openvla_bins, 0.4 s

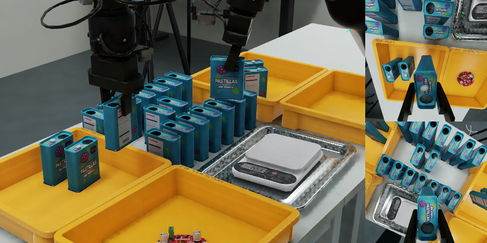R 114 -141 1430, -37 82 44, 17 -40 90, 34. L -131 -31 1225, 15 78 60, 86 20 -47, 34. Camera 668, 0 -91 -41

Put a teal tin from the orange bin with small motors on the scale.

67 115 181 128 194 158 120 160 117 135 128 117 124 118
